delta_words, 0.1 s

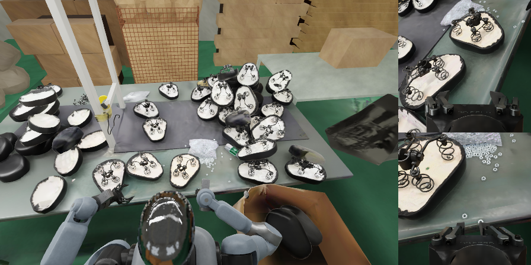R 39 1129 577, -4 83 56, 100 8 -4, 26. L -386 1023 516, 36 69 63, 57 37 -74, 76. Camera 1224, 1 71 70, 100 -2 0

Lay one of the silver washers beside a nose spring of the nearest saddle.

R left 1 down 20 away 23 tipnear 7 cw 3 tipright 3 close 2 L right 4 up 14 away 22 cw 8 tipleft 5 close 1
